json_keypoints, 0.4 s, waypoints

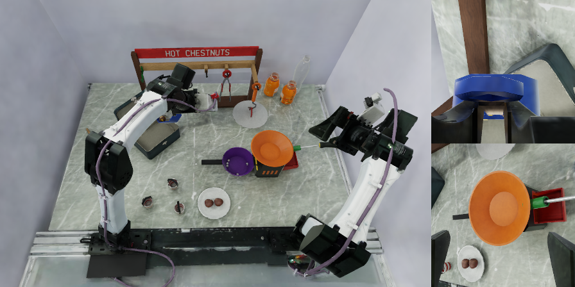R 247 -340 308, 80 28 -54, -6 -85 -52, 88. L 444 101 198, 50 -26 -83, -86 -2 -51, 16. Camera -175 17 953, 52 -4 -85, -2 -100 3
{"right": {"points": [151.2, -372.9, 372.1, 249.8, -293.8, 335.8, 243.9, -385.5, 279.7]}, "left": {"points": [384.3, 131.9, 297.5, 428.4, 100.5, 188.8, 459.3, 101.4, 207.1]}}

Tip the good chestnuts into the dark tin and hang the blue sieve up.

{"right": {"points": [151.2, -372.8, 372.1, 249.8, -293.3, 336.1, 243.8, -385.5, 279.4]}, "left": {"points": [383.4, 136.2, 298.3, 439.5, 101.4, 197.6, 456.2, 102.5, 208.5]}}
